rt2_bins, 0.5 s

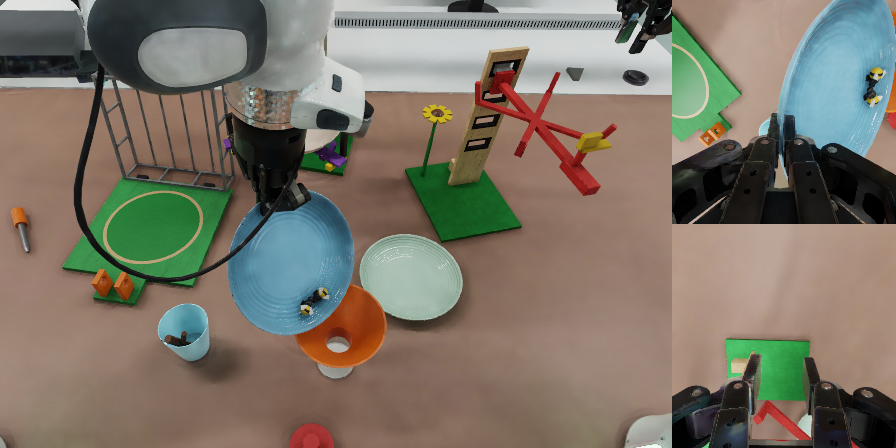R 568 -523 382, -1 0 -100, -97 -25 1, 30. L 251 75 313, 14 13 -98, -73 -65 -19, 3. Camera -134 6 728, 65 -4 -76, -2 -100 3

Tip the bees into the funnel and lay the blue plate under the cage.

0 128 128 128 128 128 128 165 109 108 140 159 98 126 255
